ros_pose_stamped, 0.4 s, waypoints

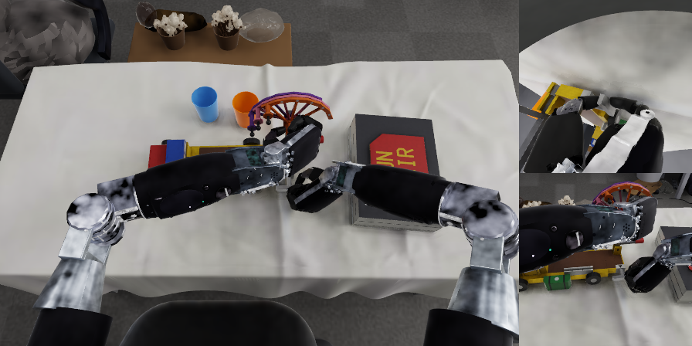R 416 -112 22, 43 54 -72, -90 25 -35, 11, tips 28 25 141, 16 58 139, 2 26 75, -14 30 76, -32 34 79. L 478 -89 182, 86 1 -50, 1 -100 0, 19, tips -16 28 139, -5 70 136, 6 33 70, 22 35 69, 39 39 69. Camera 112 -23 772, 42 0 -91, -1 -100 0
right_pose: {position: {x: 0.4157, y: -0.1120, z: 0.0216}, orientation: {x: -0.611, y: 0.699, z: 0.068, w: 0.366}}
right_gripper: {position: 0.0108}
right_thumb: {thumb_x: 0.0275, thumb_y: 0.0249, thumb_z: 0.1413}
right_index: {index_x: 0.0160, index_y: 0.0583, index_z: 0.1389}
right_middle: {middle_x: 0.0018, middle_y: 0.0264, middle_z: 0.0748}
right_ring: {ring_x: -0.0144, ring_y: 0.0296, ring_z: 0.0761}
right_little: {little_x: -0.0317, little_y: 0.0337, little_z: 0.0789}
left_pose: {position: {x: 0.4776, y: -0.0887, z: 0.1816}, orientation: {x: -0.867, y: -0.005, z: -0.498, w: 0.000}}
left_gripper: {position: 0.0187}
left_thumb: {thumb_x: -0.0157, thumb_y: 0.0275, thumb_z: 0.1393}
left_index: {index_x: -0.0050, index_y: 0.0701, index_z: 0.1356}
left_middle: {middle_x: 0.0057, middle_y: 0.0331, middle_z: 0.0696}
left_ring: {ring_x: 0.0221, ring_y: 0.0346, ring_z: 0.0686}
left_little: {little_x: 0.0387, little_y: 0.0387, little_z: 0.0695}

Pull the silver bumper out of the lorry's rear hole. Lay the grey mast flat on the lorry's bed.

right_pose: {position: {x: 0.3807, y: -0.1125, z: 0.0219}, orientation: {x: -0.610, y: 0.699, z: 0.067, w: 0.366}}
right_gripper: {position: 0.0000}
right_middle: {middle_x: 0.0018, middle_y: 0.0264, middle_z: 0.0747}
left_pose: {position: {x: 0.4776, y: -0.0909, z: 0.1817}, orientation: {x: -0.866, y: -0.007, z: -0.499, w: 0.000}}
left_gripper: {position: 0.0000}
left_thumb: {thumb_x: -0.0157, thumb_y: 0.0277, thumb_z: 0.1393}
left_index: {index_x: -0.0050, index_y: 0.0697, index_z: 0.1354}
